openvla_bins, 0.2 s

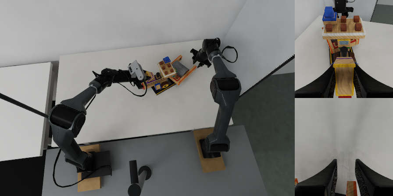R 308 -211 1012, -1 31 95, 68 70 -22, 33. L -4 -116 849, 79 -11 60, 38 85 -35, 31. Camera 908, -2 -37 -93

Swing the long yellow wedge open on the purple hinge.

128 128 128 128 128 128 91 128 128 128 128 128 128 0
